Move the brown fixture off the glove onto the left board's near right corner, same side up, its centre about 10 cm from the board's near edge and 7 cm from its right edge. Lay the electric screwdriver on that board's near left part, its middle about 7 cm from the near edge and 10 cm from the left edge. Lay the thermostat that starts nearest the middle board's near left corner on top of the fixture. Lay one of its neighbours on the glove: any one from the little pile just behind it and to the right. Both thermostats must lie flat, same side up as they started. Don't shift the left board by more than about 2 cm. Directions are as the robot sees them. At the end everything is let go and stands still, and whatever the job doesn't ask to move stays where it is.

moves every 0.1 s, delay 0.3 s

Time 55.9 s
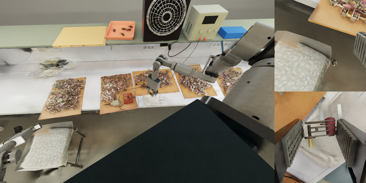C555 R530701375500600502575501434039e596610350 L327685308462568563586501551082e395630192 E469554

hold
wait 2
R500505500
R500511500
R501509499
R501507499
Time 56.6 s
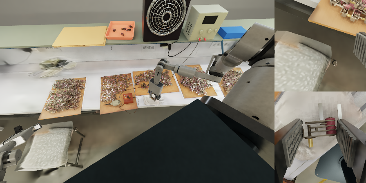C555 R531702372500600500575500434039e600609349 L327685308462568563586501551082e395630192 E469554

R500507500
R500505500
R500503500
R500502500500500500515
R500500500500500500515
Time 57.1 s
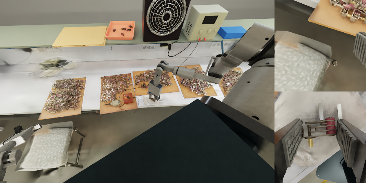C555 R531706372500600500575501434039e599610348 L327685308462568563586501551082e395630192 E469554

R500500500500500500513
hold
hold
hold
hold
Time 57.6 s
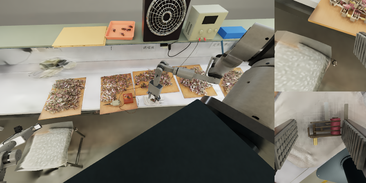C555 R531707372499600500575501434051e599611348 L327685308462568563586501551082e395630192 E469554

R500497499
R499494500
R500490500500500500507
R500487500500500500507
R500488501500500500506
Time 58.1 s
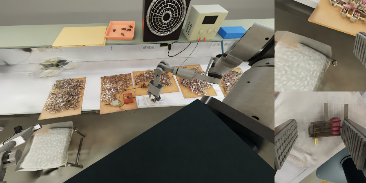C555 R532706372500600500575500434052e600610348 L327685308462568563586501551082e395630192 E469554

R500488501500500500513
R500487501500500500512
R500486501501500500509
R499486501
R499486501500500500515
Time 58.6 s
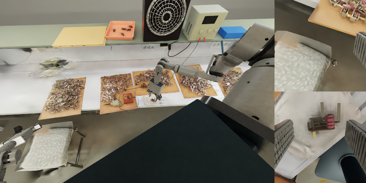C555 R532700371500600500575500434065e601608350 L327685308462568563586501551082e395630192 E469554

R500486501500500500515
R500486501500500501512
R500486501
R500486501
R500490501
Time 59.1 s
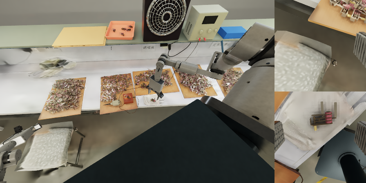C555 R532692372500600500575500434079e602606352 L327685308462568563586501551082e395630192 E469554

R500496501
hold
hold
hold
hold
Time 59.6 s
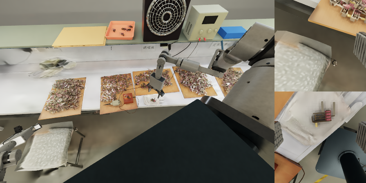C555 R532688372500600500575500434079e603605354 L327685308462568563586501551082e395630192 E469554

hold
hold
hold
hold
hold
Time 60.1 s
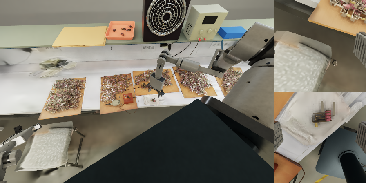C555 R532688372500600500575500434079e603605354 L327685308462568563586501551082e395630192 E469554

hold
hold
hold
hold
hold
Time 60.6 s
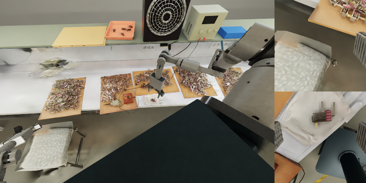C555 R532688372500600500575500434079e603605354 L327685308462568563586501551082e395630192 E469554

done
